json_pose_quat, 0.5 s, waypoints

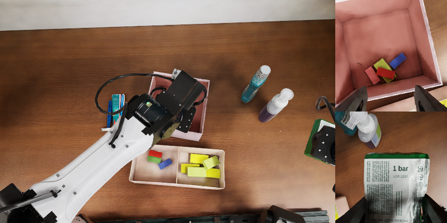R 184 -332 275, 42 -19 -89, -42 -91 0, 49. L 311 -10 182, 43 -19 -88, -42 -91 -1, 47. Camera 65 22 794, 37 -1 -93, -4 -100 -1
{"right": {"position": [0.184, -0.332, 0.275], "rotation": [0.051, 0.948, -0.212, 0.233], "gripper": 0.049}, "left": {"position": [0.311, -0.010, 0.182], "rotation": [0.050, 0.947, -0.210, 0.237], "gripper": 0.047}}

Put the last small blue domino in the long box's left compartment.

{"right": {"rotation": [0.050, 0.948, -0.211, 0.233], "gripper": 0.036}, "left": {"position": [0.350, -0.047, 0.136], "rotation": [0.116, 0.841, -0.490, 0.197], "gripper": 0.042}}
